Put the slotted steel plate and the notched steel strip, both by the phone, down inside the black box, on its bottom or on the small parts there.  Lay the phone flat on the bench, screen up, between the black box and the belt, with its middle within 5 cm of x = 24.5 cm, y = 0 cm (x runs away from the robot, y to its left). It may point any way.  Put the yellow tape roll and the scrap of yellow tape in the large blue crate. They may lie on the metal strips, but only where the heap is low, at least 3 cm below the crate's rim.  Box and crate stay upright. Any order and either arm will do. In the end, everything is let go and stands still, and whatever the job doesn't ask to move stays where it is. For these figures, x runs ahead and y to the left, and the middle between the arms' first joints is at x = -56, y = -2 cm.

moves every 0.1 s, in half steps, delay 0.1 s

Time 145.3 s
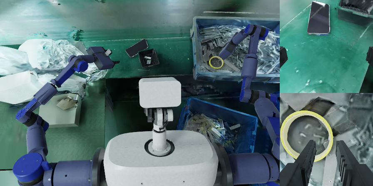C570 R625784420489599508558500582021e626726328 L457773408562565545559501419084e368727300

R472386497502496494500
R450392495503492486500
R418432492503484476494
R394464493506478468494
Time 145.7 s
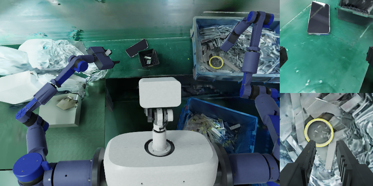C570 R618760419496599509554494584020e623721331 L457773408562565545559501419084e368727300

R380488492506474464493
R380500492504474464494
R378502492504474464494
R378502494506474462500
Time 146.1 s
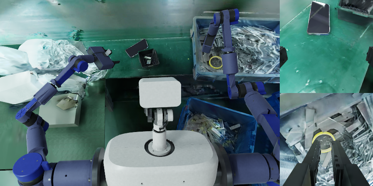C570 R593758417521597514534480592010e608720332 L457773408562565545559501419084e368727300

R382516496506474462500
R386528496506472460500
R440566505506478468493
R491600516505484476493
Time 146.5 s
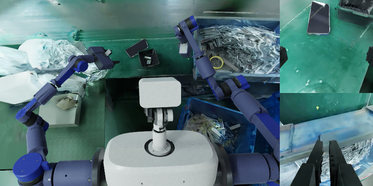C570 R569764416543587525508469595003e591717330 L457773408562565545559501419084e368727300

R533610518501490484500
R549606517500494492500
R543590514500496496500
R536580510500498496500
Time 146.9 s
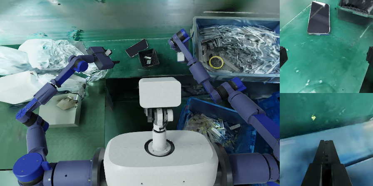C570 R575786420550581530497467594000e588720328 L457773408562565545559501419084e368727300

R520558505
R506540500
R500520500
hold
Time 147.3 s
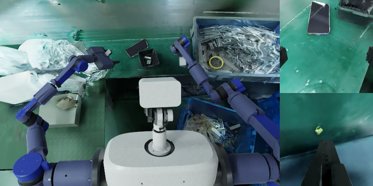C570 R580798421551580530497467594000e588721327 L457773408562565545559501419084e368727300

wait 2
R504500502
R506502502
R508502502
R508502502498498498500
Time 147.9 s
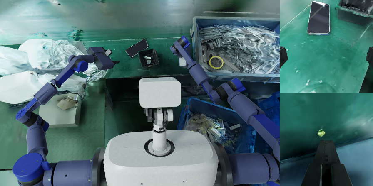C570 R580799421551581530497467594000e588721327 L457773408562565545559501419084e368727300

R506506502
R504506500
R504508500
R504506500
